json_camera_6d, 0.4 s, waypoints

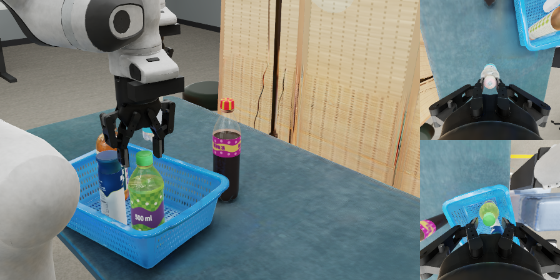R -125 26 858, 0 92 40, -80 23 -55, 58. L -157 -158 1263, 0 92 39, -79 24 -56, 28. Camera 569, 0 -92 -40
{"right": {"position": [-0.125, 0.026, 0.858], "rotation": [0.595, 0.322, -0.736, -0.804, 0.234, -0.547], "gripper": 0.058}, "left": {"position": [-0.157, -0.158, 1.263], "rotation": [0.607, 0.311, -0.731, -0.794, 0.237, -0.559], "gripper": 0.028}}

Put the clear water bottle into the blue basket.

{"right": {"position": [-0.082, -0.001, 0.802], "rotation": [0.596, 0.320, -0.736, -0.803, 0.236, -0.547], "gripper": 0.058}, "left": {"position": [-0.146, -0.191, 1.195], "rotation": [0.608, 0.314, -0.729, -0.794, 0.239, -0.560], "gripper": 0.000}}
